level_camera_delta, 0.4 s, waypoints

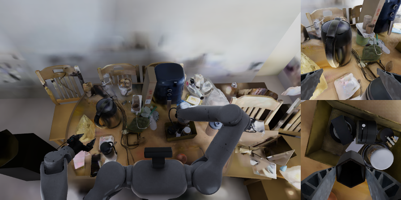R 183 1171 524, 0 100 0, 89 0 46, 37. L -388 994 395, 31 57 76, 93 -3 -36, 83. Camera 1300, -2 83 55, 100 2 0

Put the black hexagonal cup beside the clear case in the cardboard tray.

R500524499500499500463
